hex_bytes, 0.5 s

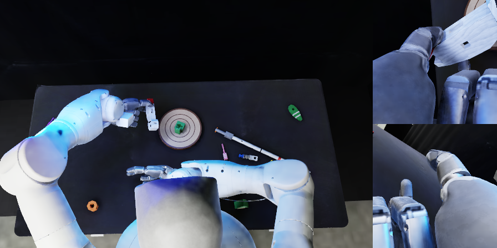R -203 1129 257, -98 -17 -6, 16 -99 4, 36, tips -49 -71 202, -47 -117 202, -26 -75 100, -5 -78 94, 13 -85 83. L -141 1083 481, 90 41 16, -41 91 -3, 35, tips -44 75 197, -45 119 198, -25 77 99, -4 79 94, 15 84 84. Camera 1231, -1 93 36, 100 1 0

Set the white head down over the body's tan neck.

6CA8DA77AA69B92016987800800800800800800800800800800800800800800800800800800800800800FFF800800800800800800800800800800800800800800800
